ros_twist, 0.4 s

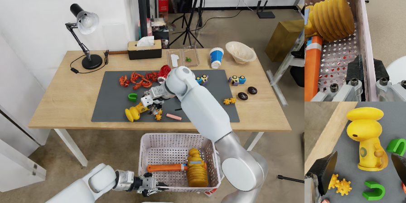R 553 67 123, 23 50 -83, 80 40 46, 72. L 214 -29 -18, 4 -82 -57, -99 3 -10, 3. Camera -3 -14 863, 62 5 -78, 2 -100 -5

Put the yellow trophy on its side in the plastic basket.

right_twist: {linear: {x: 0.033, y: 0.010, z: 0.002}, angular: {x: -0.02, y: -0.08, z: 0.07}}
right_gripper: {position: 0.078}
left_twist: {linear: {x: 0.000, y: 0.000, z: 0.000}, angular: {x: 0.00, y: 0.00, z: 0.00}}
left_gripper: {position: 0.000}
